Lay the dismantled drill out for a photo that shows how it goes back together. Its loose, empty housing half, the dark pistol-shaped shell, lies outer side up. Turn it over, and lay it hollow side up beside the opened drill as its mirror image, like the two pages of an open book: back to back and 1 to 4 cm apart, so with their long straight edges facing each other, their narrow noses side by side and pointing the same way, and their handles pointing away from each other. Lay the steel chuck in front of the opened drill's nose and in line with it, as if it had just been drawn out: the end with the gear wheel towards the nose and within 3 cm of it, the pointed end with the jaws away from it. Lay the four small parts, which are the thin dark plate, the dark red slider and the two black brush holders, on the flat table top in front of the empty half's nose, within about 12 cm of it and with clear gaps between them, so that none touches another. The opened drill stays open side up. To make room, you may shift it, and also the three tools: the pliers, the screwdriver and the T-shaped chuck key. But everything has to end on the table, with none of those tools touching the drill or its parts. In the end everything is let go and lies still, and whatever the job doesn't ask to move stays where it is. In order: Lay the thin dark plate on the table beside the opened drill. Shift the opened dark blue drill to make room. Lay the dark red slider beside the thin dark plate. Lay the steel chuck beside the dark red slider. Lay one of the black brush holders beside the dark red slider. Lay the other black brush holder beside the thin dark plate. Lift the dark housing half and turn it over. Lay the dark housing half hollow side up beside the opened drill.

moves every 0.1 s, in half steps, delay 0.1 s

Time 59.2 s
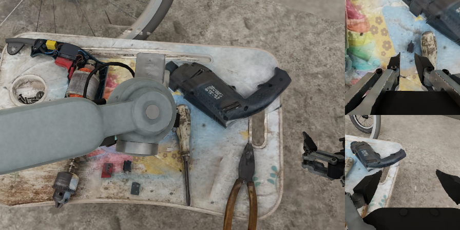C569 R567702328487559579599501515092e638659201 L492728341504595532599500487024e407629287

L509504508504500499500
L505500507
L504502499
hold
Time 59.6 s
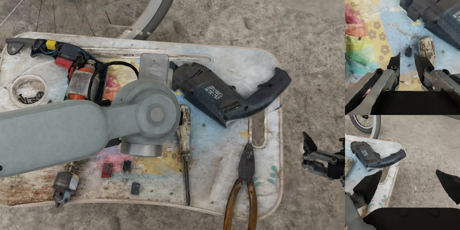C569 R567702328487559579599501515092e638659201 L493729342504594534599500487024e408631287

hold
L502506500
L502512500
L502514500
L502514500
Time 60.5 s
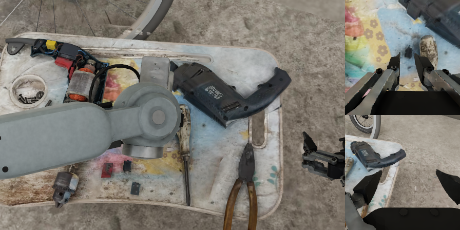C569 R567702328487559579599501515092e638659201 L494732343505594534599500487024e409633287

L502514502
L502514502
L501514504
L500514502
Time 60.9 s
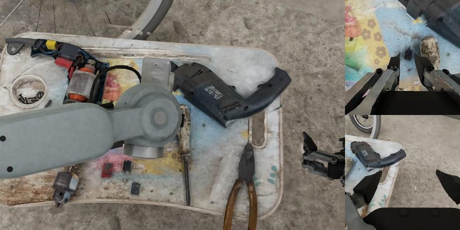C569 R567702328487559579599501515092e638659201 L494735344505594534599500487024e410634288

L500512502
L500512500
L500506500
L500504498
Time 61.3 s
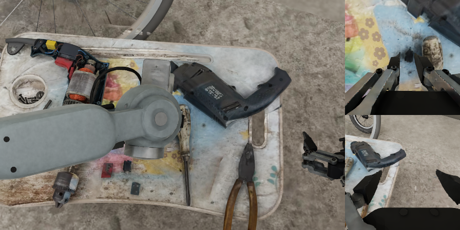C569 R567702328487559579599501515092e638659201 L494737344505594534599500487024e411635288

hold
hold
L502500500500502500495
L502500500500502500495
L500500500500500500493
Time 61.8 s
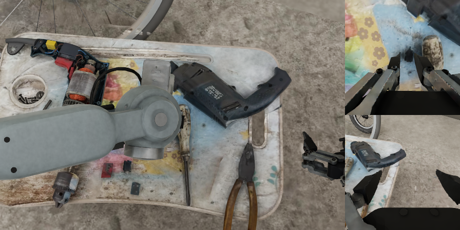C569 R567702328487559579599501515092e638659201 L494737344505594534599500486023e411635288

L500500500500500500493
L500500500500500500493
L500500500500500500493
L500500500500500500494
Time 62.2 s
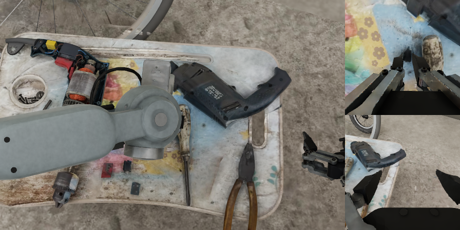C569 R567702328487559579599501515092e638659201 L494737344505594534599500486015e411635288

L500500500500500500494
L500500500500500500495
L500500500500500500495
L500500500500500500506
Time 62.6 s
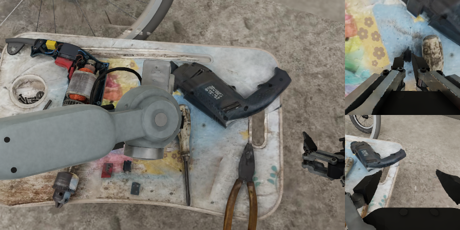C569 R567702328487559579599501515092e638659201 L494737344505594534599500486014e411635288

hold
hold
hold
L500474500
L498450498
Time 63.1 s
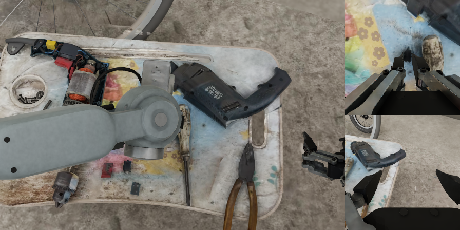C569 R567702328487559579599501515092e638659201 L494737344505594534599500486014e410635287

L484434477
L469436448
L465460433498498500500
L469480434e456504453
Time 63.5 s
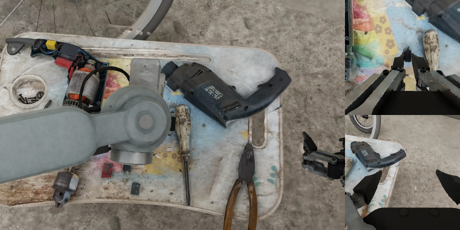C569 R567702328487559579599501515092e638659201 L489726337504594534599500487014e404630283

L470492440e461508454
L468498439
L466496439500498500500
L467500437
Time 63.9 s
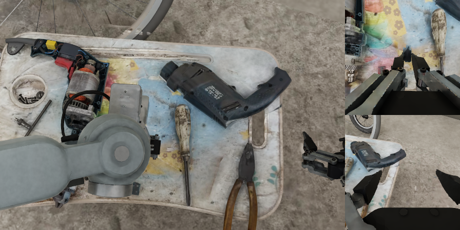C569 R567702328487559579599501515092e638659201 L482724326504594534599500488014e396630274

L469504437
L467508437
L476508451
L484518463
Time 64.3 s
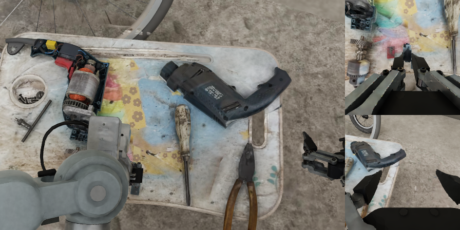C569 R567702328487559579599501515092e638659201 L475725314503594534599500489014e389628265

L485528471500498500500
L485528473
L494524487
L497522495e501518492
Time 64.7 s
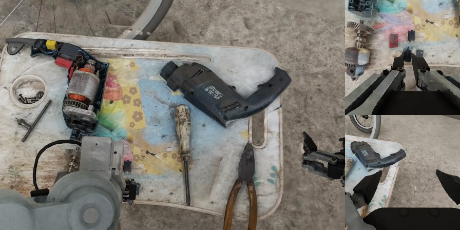C569 R567702328487559579599501515092e638659201 L473729309503594533599500490014e388629262

L498522498e501518494
L500518500
L500514502
L500514500
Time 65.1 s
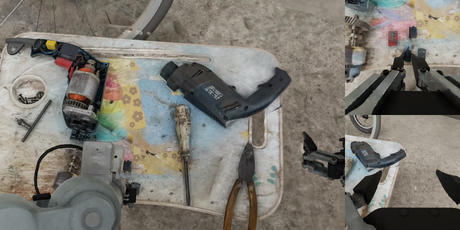C569 R567702328487559579599501515092e638659201 L473734309503594533599500490014e388632261

L500516498
L500516498
L498510500
L498504500
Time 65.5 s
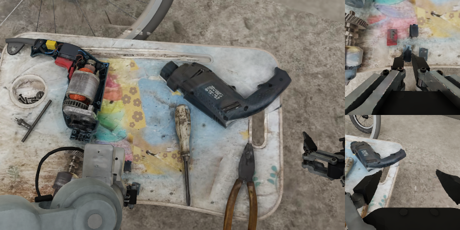C569 R567702328487559579599501515092e638659201 L473736309503594533599500490014e388633262

hold
hold
hold
R482510511494492497500 L500500500500500500514
R464518522489486494500 L500500500500500500511
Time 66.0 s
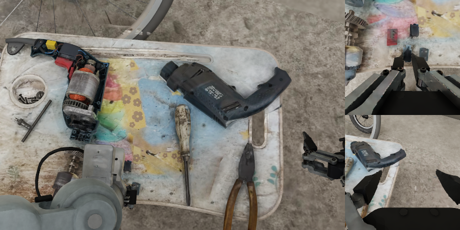C569 R566703328487560579599501516092e638660204 L473737309503594533599500490015e388633261

R449522534485482493500e499526595 L500480500500500498508
R444524539483480491500e515500629 L498460500
R463516534490484490500 L499460504
R466518532492484490500 L497458506500500490500
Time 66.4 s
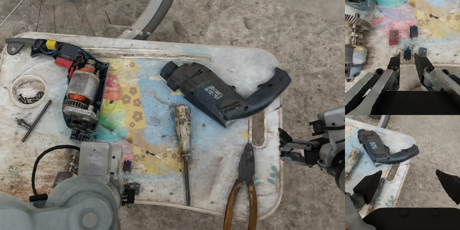C569 R556708333480569569596499529092e639662222 L472732309504594533599499490024e387630259

R456526531485482491500e520450628 L491452504497500481500
R457524537486480489500e513436643 L484446509498500477500
R460522542486480487500 L486448510496500475500
R454526541484480487500 L484452509496498475500
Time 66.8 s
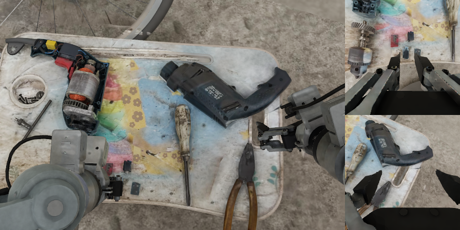C569 R547712338476576560592498540092e641655243 L471725309515594531599488489024e382624250

R447526543484478489500 L481456513496498475500
R470516529491486492500 L486476510499500486500
R476516530492488490500 L484476511499498486500
R456528529485482491500e457422604 L489468506496500477500
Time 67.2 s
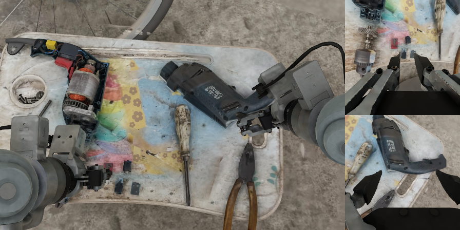C569 R538716345474583549586497552092e637644266 L468717311530591529595472490024e377617237

R459520537489484492500 L477472514497498481500
R473520536490486490500 L482476511499498484500
R469522525487486492500e446430574 L488474508497498483500
R474514530492488490500 L484478509499498486500
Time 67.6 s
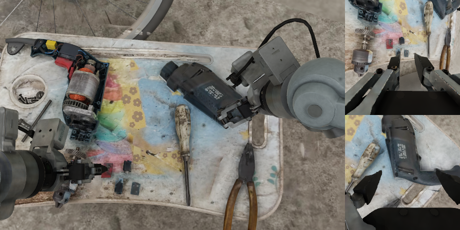C569 R528722349472590535578499563092e628630284 L467711311545586526589456490024e376613229

R483512527495490493500 L488482510500498488500
R485512518495492495500 L489486506499500492500
R489510514495494495500e464460532 L493488505499500494500
R490508512496496497500e466460529 L493490507499500494500
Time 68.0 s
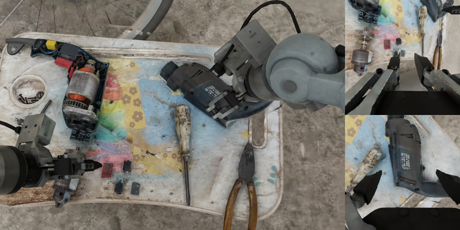C569 R523724353474592529573500568092e619621294 L465708312552582525585448491024e376612225

R494506513497496495500 L493490505
R494508509497496495500 L491490506501498496500
R490506510496496497500 L495490505499498494500
R490506508496496497500e466460520 L495492505499500494500
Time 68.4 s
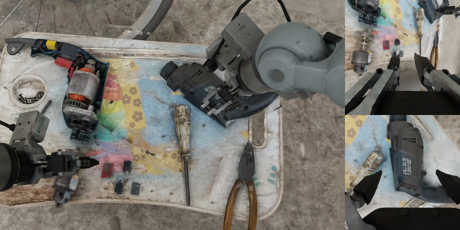C569 R521725355475593525571500571092e613616298 L464706312555580524583445492024e376611224

R494502509e468450519 L495494503
R503500507 L495496503
R506502503
hold
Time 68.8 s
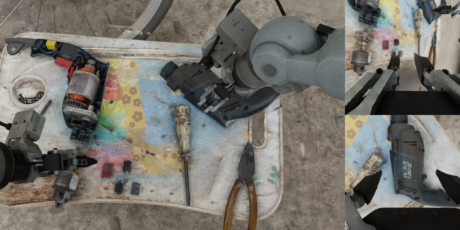C569 R520726356475594524570500571092e609611301 L464705312557579524582443492024e376611223

hold
hold
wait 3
R500506500500498500500
R500512500500496500500
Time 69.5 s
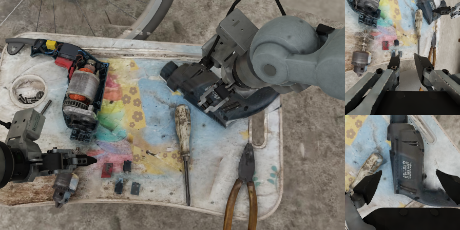C569 R520726356475594524570500571092e609611301 L464705313557579524582443492024e376611223

R502512500e482474509
R502516500500498500500e476466512
R505514505
R506512503500498500500
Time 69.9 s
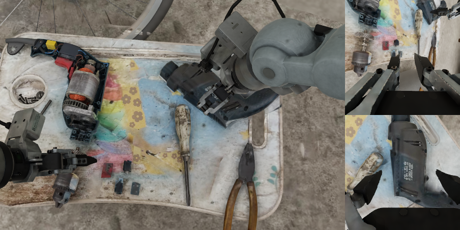C569 R519728356474594523568501573092e605607302 L464705313557579524582443492024e376611223

R500512502e476476508
R500514502e467470512
R503514505
R503514505
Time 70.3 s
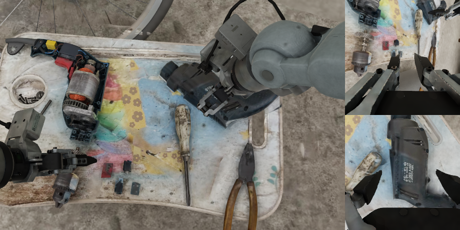C569 R519731357474594523568501574092e601603304 L464705313557579524582443492024e376611223

R500516502
R498518500e474488510
R498518500e470486509
R501514504
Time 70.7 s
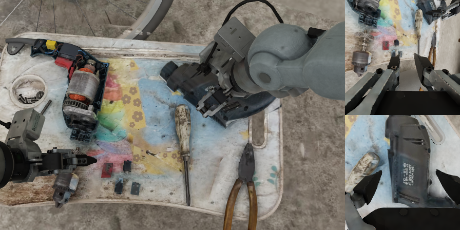C569 R519734357473594523568501574092e598603305 L464705313557579524582443492024e376611223

R501514506
R498516502
R498516500
R498514500e485500505
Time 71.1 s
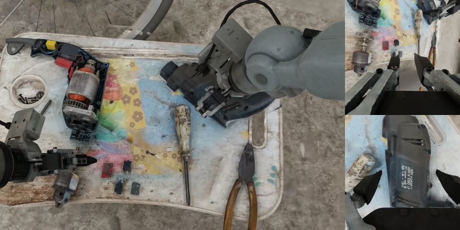C569 R519736358474594523568501574092e595603306 L464705313557579524582443492024e376611223

R500514500e485498505
R502512500
R502506500
R500504498
